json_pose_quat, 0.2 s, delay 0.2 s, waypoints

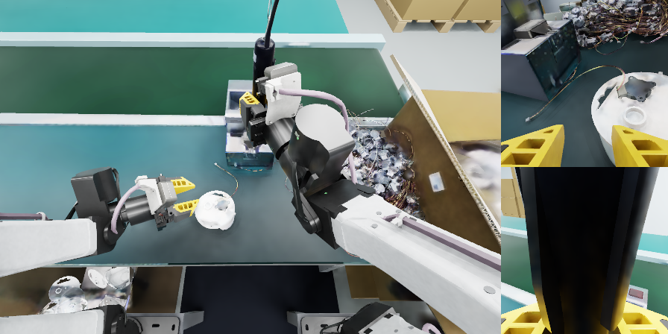R 390 -31 262, 92 40 -1, 40 -92 0, 26. L 272 115 77, 41 -88 -25, -91 -38 -18, 32. Camera 62 -17 555, 51 -1 -86, 0 -100 1
{"right": {"position": [0.390, -0.031, 0.262], "rotation": [0.143, -0.694, -0.146, -0.690], "gripper": 0.026}, "left": {"position": [0.272, 0.115, 0.077], "rotation": [0.280, 0.624, -0.483, 0.547], "gripper": 0.032}}

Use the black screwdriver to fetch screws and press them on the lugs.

{"right": {"position": [0.394, -0.024, 0.257], "rotation": [0.141, -0.694, -0.141, -0.692], "gripper": 0.000}, "left": {"position": [0.268, 0.117, 0.065], "rotation": [0.274, 0.640, -0.482, 0.531]}}
